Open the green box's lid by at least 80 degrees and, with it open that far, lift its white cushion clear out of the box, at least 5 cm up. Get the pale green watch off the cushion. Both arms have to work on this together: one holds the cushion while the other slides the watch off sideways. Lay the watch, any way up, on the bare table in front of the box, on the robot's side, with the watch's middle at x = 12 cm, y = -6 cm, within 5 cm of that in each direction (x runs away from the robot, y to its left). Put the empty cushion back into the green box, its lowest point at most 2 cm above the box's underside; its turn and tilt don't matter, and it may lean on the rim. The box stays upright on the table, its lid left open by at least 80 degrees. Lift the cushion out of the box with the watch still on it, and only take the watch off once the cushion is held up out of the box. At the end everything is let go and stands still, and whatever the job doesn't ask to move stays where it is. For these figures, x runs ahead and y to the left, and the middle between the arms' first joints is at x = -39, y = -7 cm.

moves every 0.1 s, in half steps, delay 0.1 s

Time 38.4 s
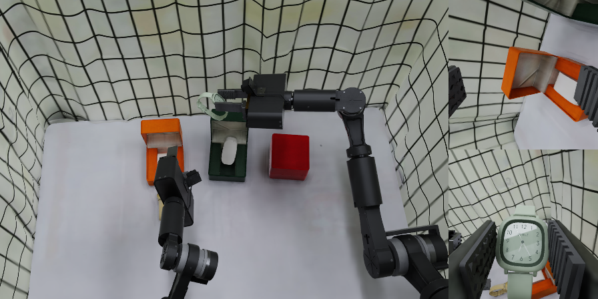C564 R494728391402516511515527595034e585752308 L471759368499546589527586456075e447776240

hold
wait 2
R498514496498500496490e498504496
R492552485499504488490e497520475
R485598468500508480490e492542447
R484638448501512474490e489558420
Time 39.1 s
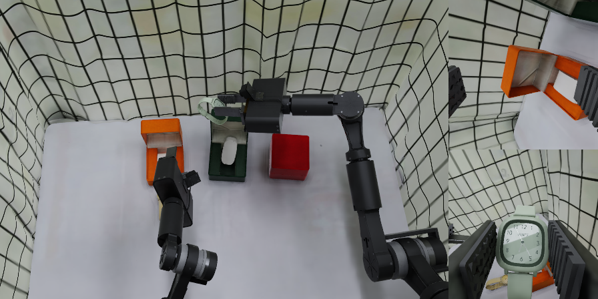C564 R494735390404523514520526595034e585755304 L470759368499546589527586456075e446776239

R487656434503514468490e487566398
R493662421504514464490e484564386
R501650416504516466490e484558375
R508630412505516468490e484548373
R513606417507514473490e487536380
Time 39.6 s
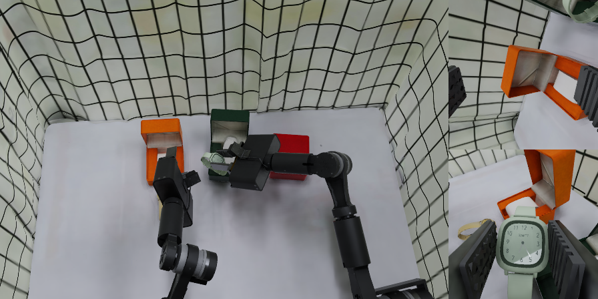C564 R493775373419551530540511591034e581770278 L470759368499546589527586456075e446776239

R516580427506512479490e489526394
R515556441504508484490e491516419
R508532463501504490490e493508451
R502512486e498502482
R498502496
